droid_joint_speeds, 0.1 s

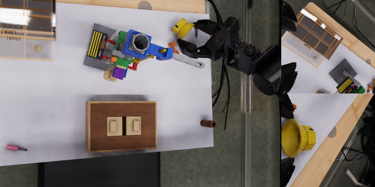R joints 96 -118 -67 -92 -75 10 9, 544 -225 50, 50 51 -69, 71 -71 -1, 77. L joints -118 67 -98 -99 36 68 -76, 480 358 326, 15 -32 -94, -82 -57 7, 65. Camera 292 202 876, 4 -30 -95, -1 -95 30

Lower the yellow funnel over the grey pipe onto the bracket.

[-0.32, 0.24, -0.06, -0.36, -0.03, 0.34, 0.01, 0.57, 0.00, 0.00, 0.00, 0.00, 0.00, 0.00, 0.00, 0.21]
